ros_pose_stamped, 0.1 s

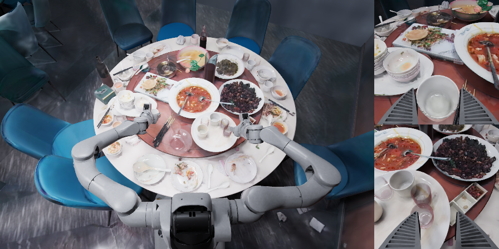R 555 -297 249, 59 5 -80, 8 -100 0, 67. L 711 224 199, 71 -7 -70, -10 -100 0, 79. Camera -164 17 1430, 54 -1 -84, -3 -100 0
right_pose: {position: {x: 0.5553, y: -0.2968, z: 0.2488}, orientation: {x: -0.949, y: -0.035, z: -0.313, w: 0.014}}
right_gripper: {position: 0.0672}
left_pose: {position: {x: 0.7112, y: 0.2244, z: 0.1990}, orientation: {x: 0.921, y: -0.046, z: 0.386, w: 0.020}}
left_gripper: {position: 0.0791}

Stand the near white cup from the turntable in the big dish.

right_pose: {position: {x: 0.5598, y: -0.3324, z: 0.2693}, orientation: {x: -0.946, y: -0.001, z: -0.323, w: 0.000}}
left_pose: {position: {x: 0.7020, y: 0.1745, z: 0.2435}, orientation: {x: 0.916, y: -0.103, z: 0.386, w: 0.041}}
left_gripper: {position: 0.0729}
